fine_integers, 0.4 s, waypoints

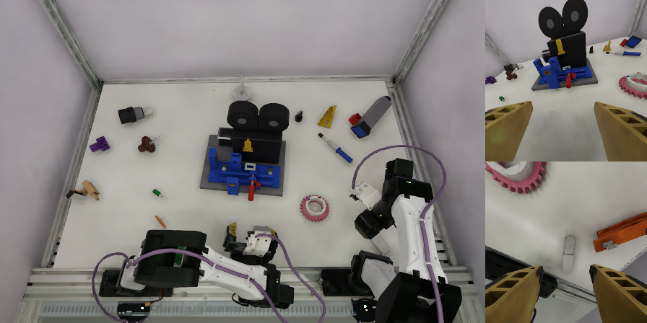R 144 -347 90, 8 -4 -100, 57 -82 7, 61. L 124 -7 106, 97 0 -23, -6 -97 -23, 83. Camera -159 -4 966, 49 2 -87, 0 -100 -2
14377,-34729,8980,29387,9292,938,6149,12356,-723,10589,-23338,2845,-18497,8340

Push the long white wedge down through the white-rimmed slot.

12464,-36224,7466,29730,9670,248,6206,12361,-705,10592,-23333,2850,-18496,8266
